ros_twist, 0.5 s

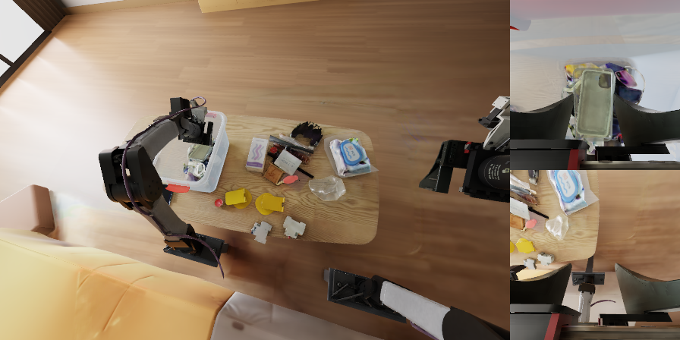R 272 -350 315, 46 1 -89, 1 -100 -1, 87. L 430 412 77, 48 5 -88, 2 -100 -5, 76. Camera 54 -2 728, 38 19 -90, 23 -97 -11

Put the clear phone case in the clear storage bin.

right_twist: {linear: {x: 0.000, y: 0.000, z: 0.000}, angular: {x: 0.00, y: 0.00, z: 0.00}}
right_gripper: {position: 0.087}
left_twist: {linear: {x: 0.001, y: -0.005, z: 0.000}, angular: {x: -0.02, y: -0.02, z: -0.02}}
left_gripper: {position: 0.087}
